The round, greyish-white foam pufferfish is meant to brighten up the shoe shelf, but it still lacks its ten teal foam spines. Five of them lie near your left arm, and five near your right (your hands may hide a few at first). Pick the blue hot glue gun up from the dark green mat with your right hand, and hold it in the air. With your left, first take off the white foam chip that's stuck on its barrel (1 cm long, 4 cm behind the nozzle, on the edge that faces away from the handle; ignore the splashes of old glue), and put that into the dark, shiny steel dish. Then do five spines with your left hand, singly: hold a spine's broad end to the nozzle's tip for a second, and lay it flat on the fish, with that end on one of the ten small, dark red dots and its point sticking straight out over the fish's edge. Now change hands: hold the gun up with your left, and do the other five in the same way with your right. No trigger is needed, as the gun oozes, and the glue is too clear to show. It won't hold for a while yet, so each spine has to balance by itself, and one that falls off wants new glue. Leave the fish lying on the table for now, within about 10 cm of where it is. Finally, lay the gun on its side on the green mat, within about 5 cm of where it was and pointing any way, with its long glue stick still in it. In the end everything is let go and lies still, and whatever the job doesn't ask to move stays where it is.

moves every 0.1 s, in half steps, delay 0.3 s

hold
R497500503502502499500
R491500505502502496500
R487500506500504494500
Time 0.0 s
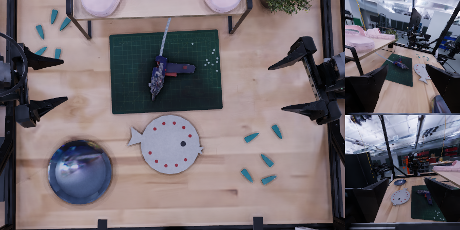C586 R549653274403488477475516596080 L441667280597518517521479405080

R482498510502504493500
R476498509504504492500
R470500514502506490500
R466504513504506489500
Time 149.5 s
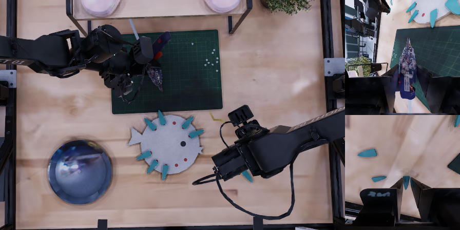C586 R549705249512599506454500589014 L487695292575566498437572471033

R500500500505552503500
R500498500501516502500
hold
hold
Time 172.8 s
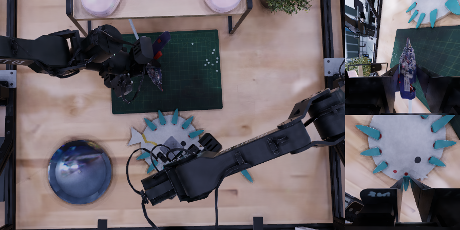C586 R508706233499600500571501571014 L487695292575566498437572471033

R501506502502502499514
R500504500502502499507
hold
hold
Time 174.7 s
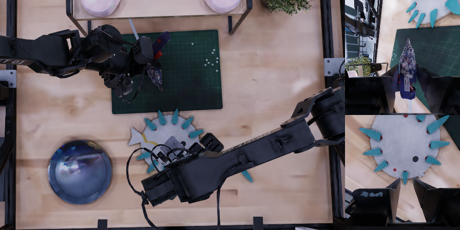C586 R508703233500600500571500570026 L487695292575566498437572471033

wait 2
R503500497
R519502489500502500500
R540504479499504498500
R562506471499506498500
R578512471500508497500
R587512474500508500500
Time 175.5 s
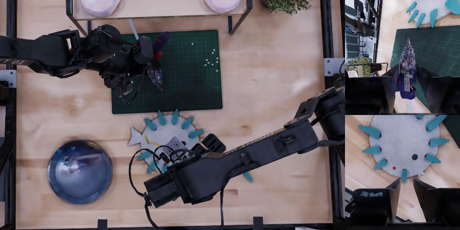C586 R511702232499600500572501570026 L487695292575566498437572471033

R595516480500508500500
R598518489499508498500
R591516494499508498500
R579518501500508497500
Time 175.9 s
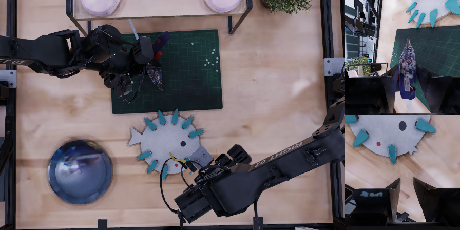C586 R527704226500600500575500566026 L487695292575566498437572471033

R562514503500506500500
R538510505
R514504504
hold
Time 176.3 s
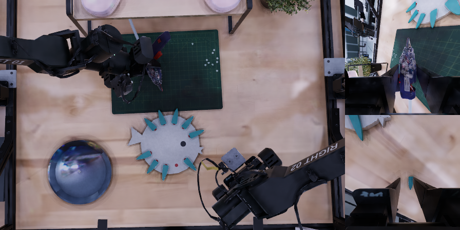C586 R544707226500600500578500562026 L487695292575566498437572471033

hold
hold
hold
hold
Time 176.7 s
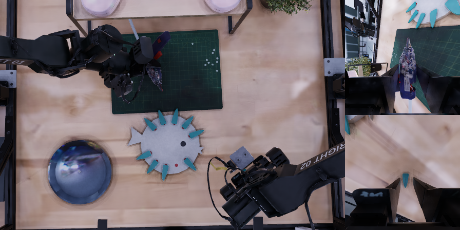C586 R547708226499600500579501561026 L487695292575566498437572471033

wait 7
R499508498
R499514498
R500518500
R500518500
R500512500
R499504498500500500483
R499500498500500500483
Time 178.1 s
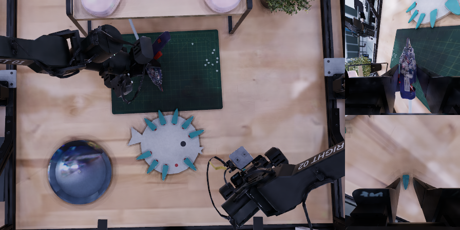C586 R547710226499600500579501561026 L487695292575566498437572471033

R500502500502500499490
R498500501500500500495
R500500500500500500495
R501502502500500500495
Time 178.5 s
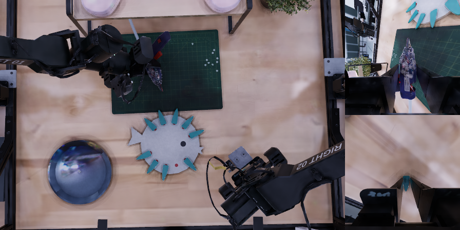C586 R547711226499600500579501561014 L487695292575566498437572471033

R500488500500500500505
R501476502
R499470498
R500470500
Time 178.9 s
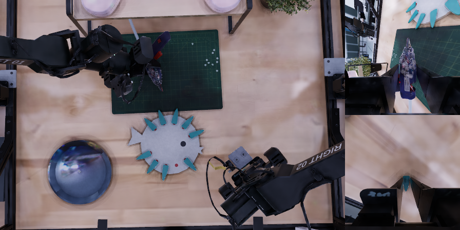C586 R547711226499600500579501561014 L487695292575566498437572471033

R499476498
R499488498
hold
hold
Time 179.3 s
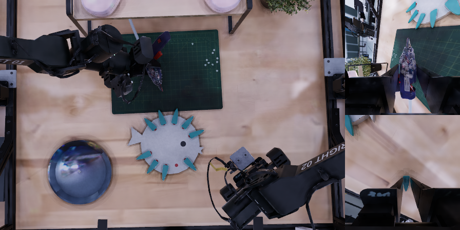C586 R547705226500600500579500561014 L487695292575566498437572471033

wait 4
R481500508503500503500
R433494533507500515500
R375490569518500527500
R330482609528500537500
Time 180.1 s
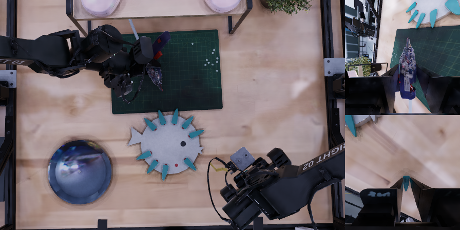C586 R546704226499600500579501561014 L487695292575566498437572471033

R316472644538502536500
R329464670544504531500
R360462678545508525500
R401468656540508516500
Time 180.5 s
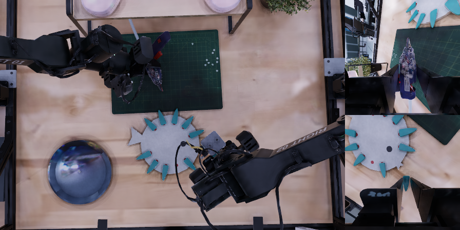C586 R520702242481597513578507562014 L487695292575566498437572471033

R443478600526506509500
R479492541510502502500
R495500507
R502502499
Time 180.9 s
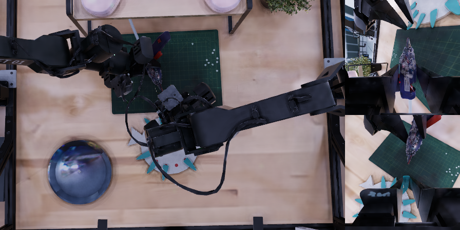C586 R496696271468587538579503561014 L487695292575566498437572471033

hold
hold
hold
hold
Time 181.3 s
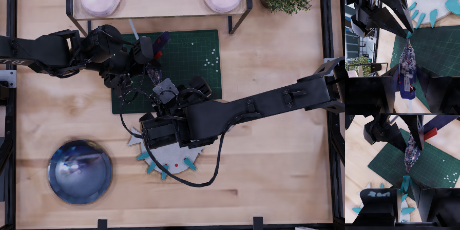C586 R493695276467585542579501561014 L487695292575566498437572471033

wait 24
R497498503
R496498508
R496498508
R496498508
R497500503
hold
hold
hold
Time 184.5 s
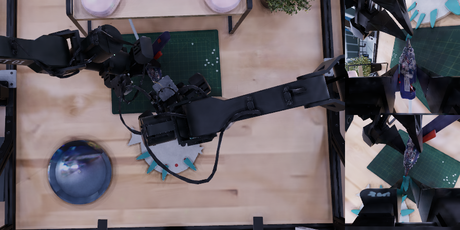C586 R493695278467585542580501560014 L487695292575566498437572471033

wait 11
R498502488497502500500
R495510460485504497500
R494522419471508493500
R502530384460516489500
R512532365455522483500
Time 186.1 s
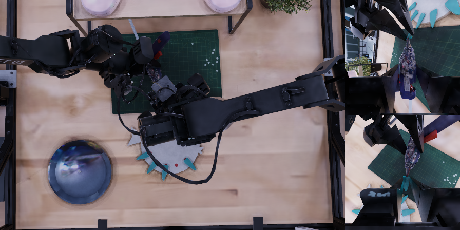C586 R492695276468586541580501560014 L487695292575566498437572471033

R524530357455526478500
R536524360460526474500
R543522377467524473500
R538516405475522477500
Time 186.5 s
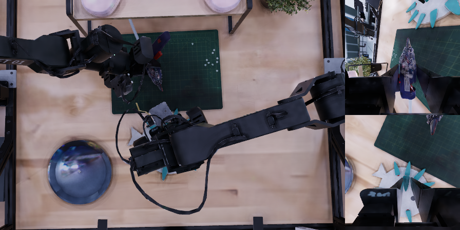C586 R492700256477595523586509550014 L487695292575566498437572471033

R528508443484514484500
R511502475492506494500
R502502496
hold
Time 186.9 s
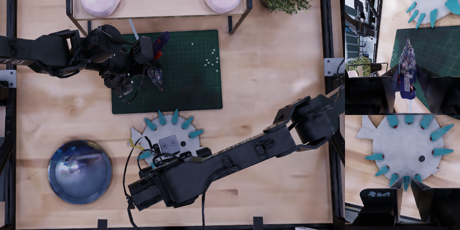C586 R501705230498600501595502531014 L487695292575566498437572471033

hold
hold
hold
hold
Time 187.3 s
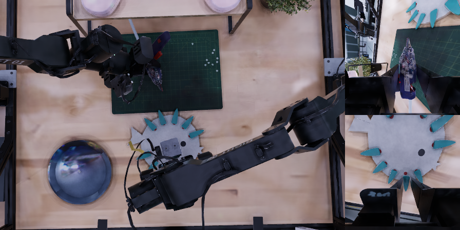C586 R501705229499600499596501529014 L487695292575566498437572471033

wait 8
R500508500
R499516498
R500518500
R500516500
R500508500
R500504500500500500514
R500500500500500500507
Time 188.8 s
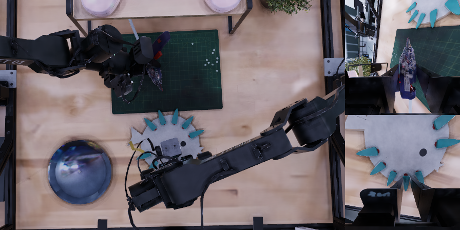C586 R501708229499600499596501529014 L487695292575566498437572471033

hold
hold
hold
hold
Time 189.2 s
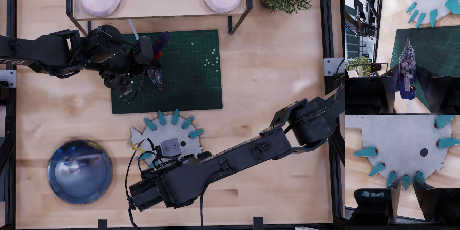C586 R501709229499600499596501529023 L487695292575566498437572471033

hold
R500490500
R500480500
R501472502500500500505
R501470502500500500505
R500472500
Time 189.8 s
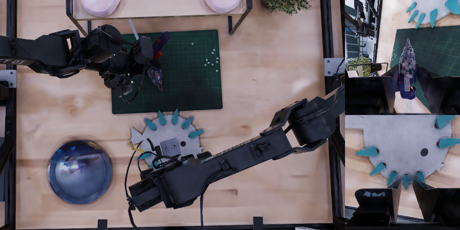C586 R501708229499600499596501529022 L487695292575566498437572471033

R500484497
R500496500
hold
hold
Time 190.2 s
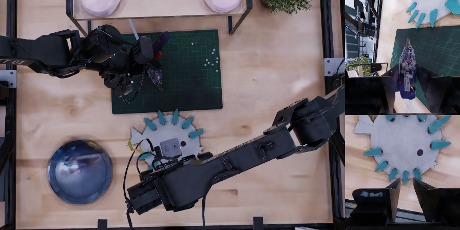C586 R501702229499600499596501529026 L487695292575566498437572471033

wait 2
R503498500
R511492504
R524484506
R535476510
R546472514502502499500
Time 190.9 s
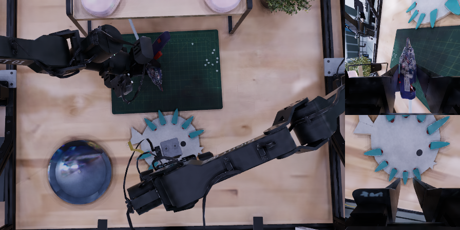C586 R502702229500600499596500529026 L487695292575566498437572471033

R558470519
R566470523500504500500
R573476528
R581482531
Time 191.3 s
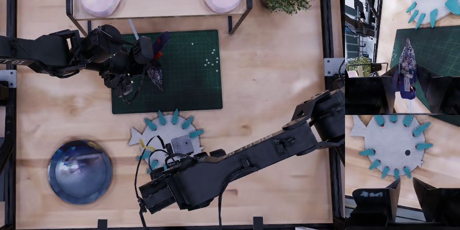C586 R509697231500600500596500529026 L487695292575566498437572471033

R584484534500502500500
R582492536
R576496535500504500500
R571502532
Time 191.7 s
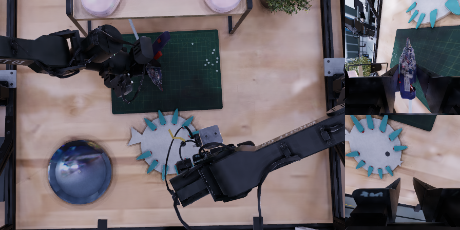C586 R524692237500600500596500528026 L487695292575566498437572471033

R559506526
R544506521
R527504514
R512500505
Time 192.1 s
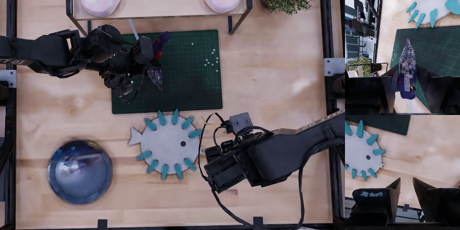C586 R538690243500600500597500526026 L487695292575566498437572471033

hold
hold
hold
hold
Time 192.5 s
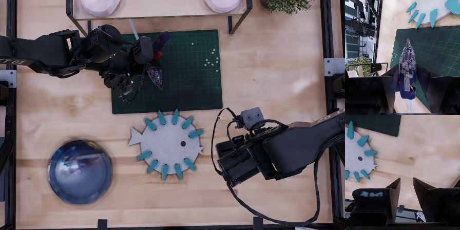C586 R544691245500600500597501526026 L487695292575566498437572471033

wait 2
L504504499501504504490
L508508501502506509490
L512514498502508514490
L513520497501510520490
L515522496502512524490
L513524497502516527490
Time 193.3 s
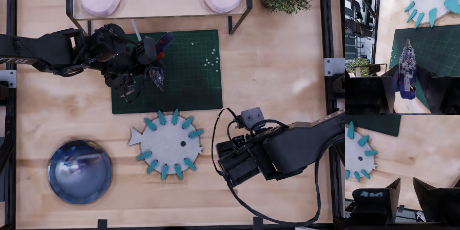C586 R544691245499600500597501526026 L488696292573569496433569473033

L512522495500518528490
L509522492499518530490
L506520492499518533490
L501518489497520534490
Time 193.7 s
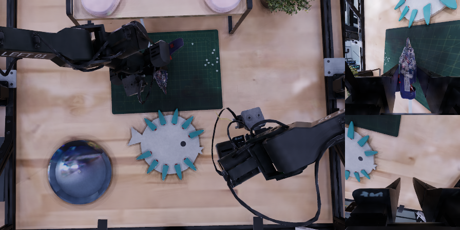C586 R544691245499600500597501526026 L491700292559580491420557480033

L497516490496522532490
L494512490494522531490
L491510489493520532490
L490504488493520529490
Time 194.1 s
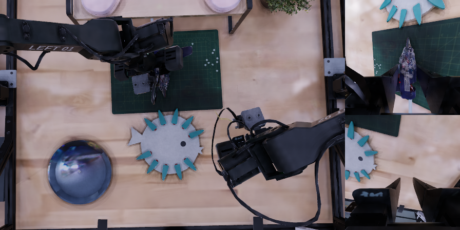C586 R544691245499600500597501526026 L492704290538591483408537491033

L486502486492520528490
L483498489491518523490
L485496489491516521490
L486496493493512519490
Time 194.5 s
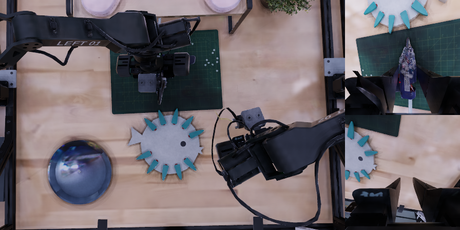C586 R544691245499600500597501526026 L490706288516595474401517503033

L489494493494510515490
L491496495495508509490
L495498494497504505490
hold
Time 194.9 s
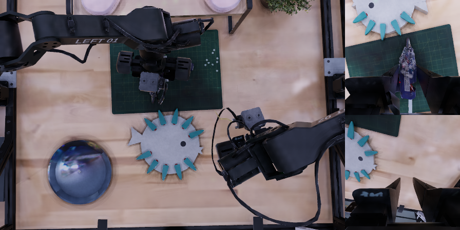C586 R544691245499600500597501526026 L487705286499595468401503513033

hold
hold
hold
hold
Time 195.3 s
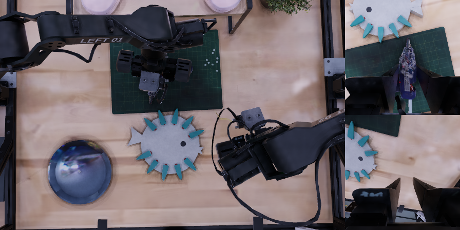C586 R544691245499600500597501526026 L486704286496594467401501515033

L500512500
L500524500
L500522500
L498518501
L500514500
L500510500498500501514
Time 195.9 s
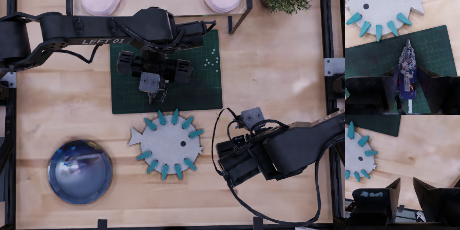C586 R544691245499600500597501526026 L486707286495594467401500515033

L500504500498500501514
L498500501501500502513
hold
hold
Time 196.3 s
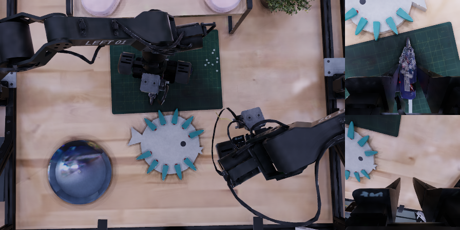C586 R544691245499600500597501526026 L486709286495594466401501515038

hold
hold
L499488498
L500476500
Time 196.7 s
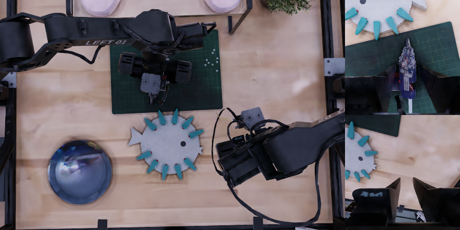C586 R544691245499600500597501526026 L486709286495594467401500515046

L500470500
L500470500
L499474498
L492478496500500500514
L487480490500500500514
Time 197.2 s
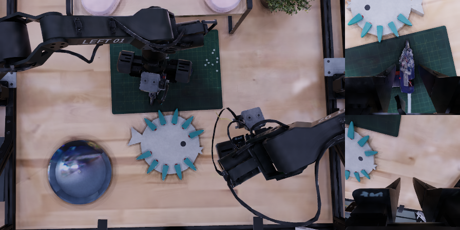C586 R544691245499600500597501526026 L486705286495594467401500515046

L484478487500500500509
L481478487
L481478487
L487486490
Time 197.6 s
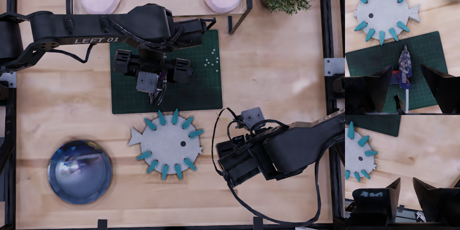C586 R544691245499600500597501526026 L485700285495594467401501515059

L488486492
L485482489
L483480489
L481480487
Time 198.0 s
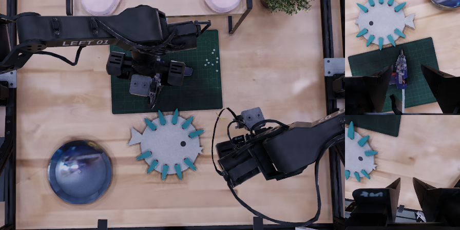C586 R544691245499600500597501526026 L482697283495594467401501516060

L481480487
L487484490
L495494497
hold
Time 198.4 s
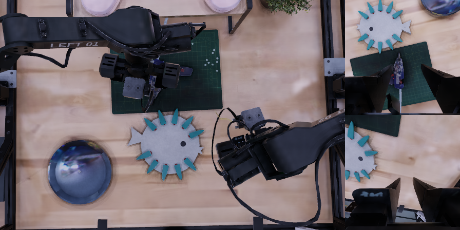C586 R544691245499600500597501526026 L479692280495594467401501516060

hold
hold
hold
hold
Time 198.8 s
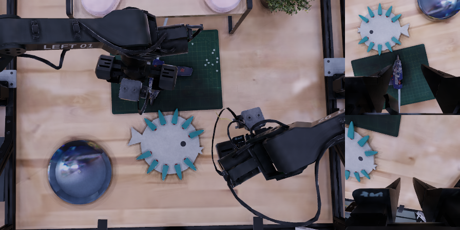C586 R544691245499600500597501526026 L478691279495594467401501516060

hold
hold
hold
hold
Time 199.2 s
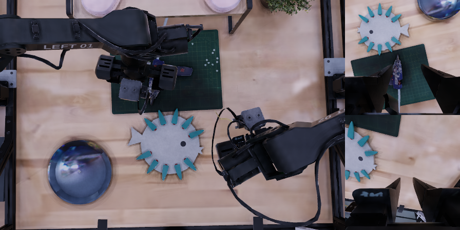C586 R544691245499600500597501526026 L478691279495594467401500516060

hold
hold
hold
hold
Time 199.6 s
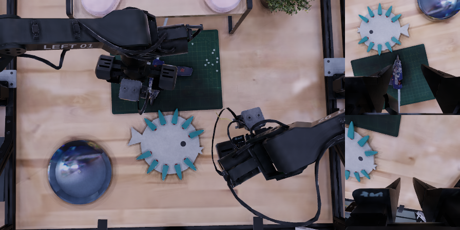C586 R544691245499600500597501526026 L478691279495594467401500516060

hold
hold
hold
hold
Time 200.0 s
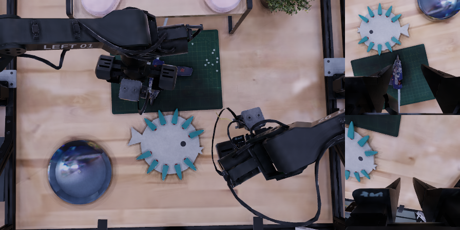C586 R544691245499600500597501526026 L478691279495594467401500516060

done
